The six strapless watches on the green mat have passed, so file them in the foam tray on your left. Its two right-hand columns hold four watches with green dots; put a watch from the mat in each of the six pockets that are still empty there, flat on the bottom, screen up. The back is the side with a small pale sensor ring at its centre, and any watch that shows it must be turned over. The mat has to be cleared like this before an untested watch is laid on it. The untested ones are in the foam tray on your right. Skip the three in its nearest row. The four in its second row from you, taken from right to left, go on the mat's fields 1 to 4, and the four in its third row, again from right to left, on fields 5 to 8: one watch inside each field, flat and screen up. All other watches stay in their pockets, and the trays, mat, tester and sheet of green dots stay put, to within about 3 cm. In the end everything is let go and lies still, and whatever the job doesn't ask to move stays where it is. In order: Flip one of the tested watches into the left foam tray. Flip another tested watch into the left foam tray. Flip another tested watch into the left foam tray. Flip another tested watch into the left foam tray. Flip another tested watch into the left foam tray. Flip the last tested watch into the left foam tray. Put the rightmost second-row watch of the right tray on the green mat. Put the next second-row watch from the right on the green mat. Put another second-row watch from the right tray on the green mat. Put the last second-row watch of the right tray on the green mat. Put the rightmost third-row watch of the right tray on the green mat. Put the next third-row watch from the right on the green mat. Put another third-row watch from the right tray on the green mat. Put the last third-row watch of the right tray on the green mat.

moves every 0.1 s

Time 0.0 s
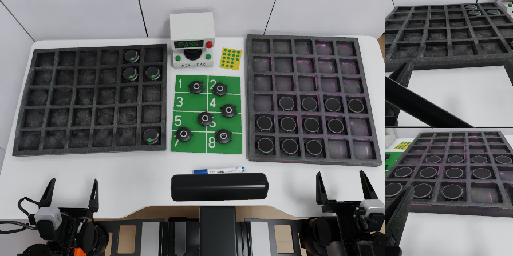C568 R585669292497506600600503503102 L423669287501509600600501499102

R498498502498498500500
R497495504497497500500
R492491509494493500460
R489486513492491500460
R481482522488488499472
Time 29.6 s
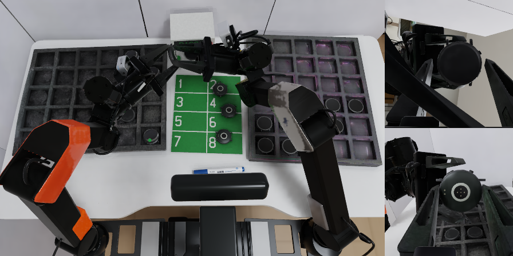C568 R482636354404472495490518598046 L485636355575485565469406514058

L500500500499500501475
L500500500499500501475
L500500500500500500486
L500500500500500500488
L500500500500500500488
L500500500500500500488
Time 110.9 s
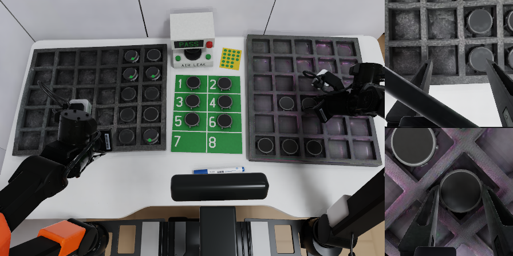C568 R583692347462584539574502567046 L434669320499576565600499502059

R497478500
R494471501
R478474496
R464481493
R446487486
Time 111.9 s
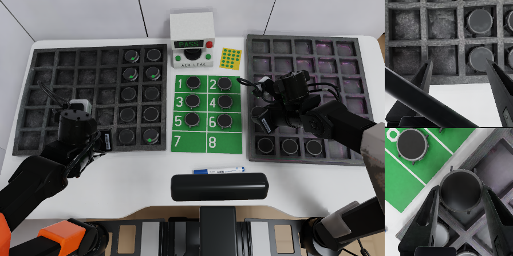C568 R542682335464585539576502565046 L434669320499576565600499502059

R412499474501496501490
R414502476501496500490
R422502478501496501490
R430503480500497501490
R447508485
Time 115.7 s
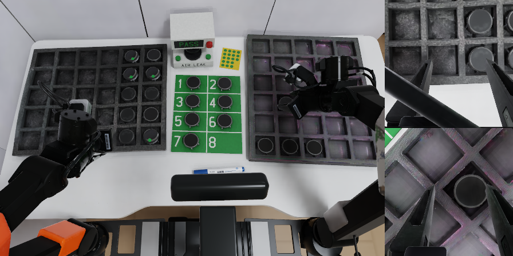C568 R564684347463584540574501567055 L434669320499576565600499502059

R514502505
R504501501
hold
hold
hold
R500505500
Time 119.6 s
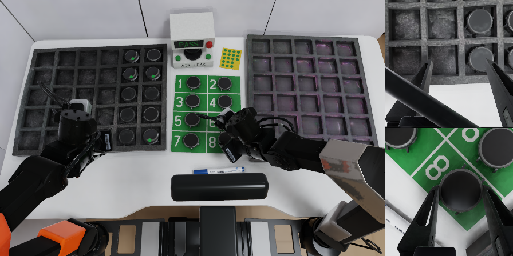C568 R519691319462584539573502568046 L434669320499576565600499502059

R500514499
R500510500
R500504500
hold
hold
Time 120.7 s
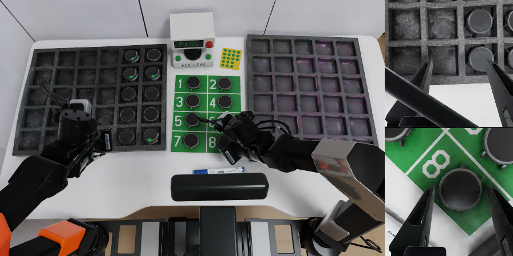C568 R519695319463585538573501568056 L434669320499576565600499502059

R502478499
R505471498
R514469492502501502500
R523472488503502503500
R531472483504502503500
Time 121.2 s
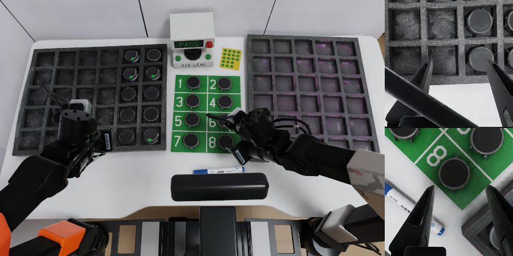C568 R525682315461582541574502567056 L434669320499576565600499502059

R536474481503502502500
R532477483503502502500
R527479486503502503500
R518488490
R510494494
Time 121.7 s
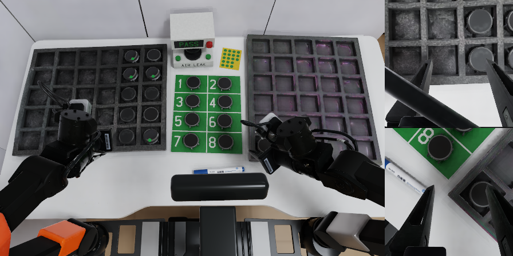C568 R537672310459579546576502565056 L434669320499576565600499502059

R504499498
R502501499
hold
hold
hold
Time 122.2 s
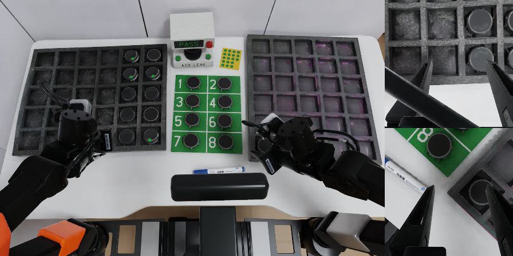C568 R538672309459579546576502565056 L434669320499576565600499502059

hold
hold
hold
hold
hold
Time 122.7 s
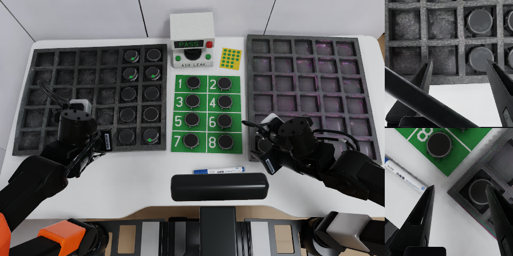C568 R538672309459579545576502565056 L434669320499576565600499502059

hold
hold
hold
hold
hold
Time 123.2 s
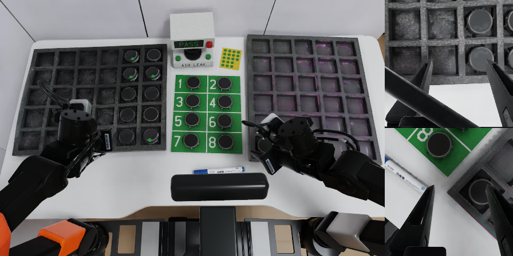C568 R538672309459579545576502565056 L434669320499576565600499502059

done
